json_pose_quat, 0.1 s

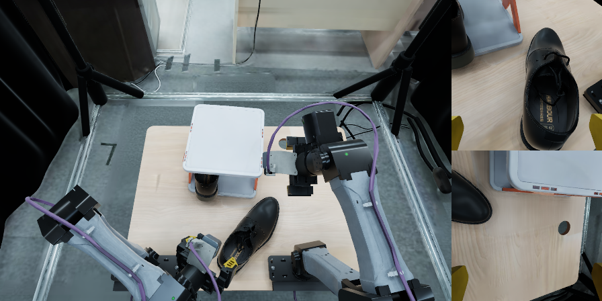R 217 -171 254, 37 19 -91, 93 -1 38, 93. L 24 29 155, 69 -48 -54, -51 -85 12, 93. Camera -110 5 892, 51 -1 -86, 0 -100 1
{"right": {"position": [0.217, -0.171, 0.254], "rotation": [0.068, 0.680, 0.701, 0.202], "gripper": 0.093}, "left": {"position": [0.024, 0.029, 0.155], "rotation": [0.176, 0.853, -0.206, 0.446], "gripper": 0.093}}

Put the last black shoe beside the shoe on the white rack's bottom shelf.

{"right": {"position": [0.243, -0.186, 0.271], "rotation": [0.113, 0.707, 0.659, 0.230]}, "left": {"position": [0.010, 0.011, 0.144], "rotation": [0.189, 0.816, -0.227, 0.496]}}
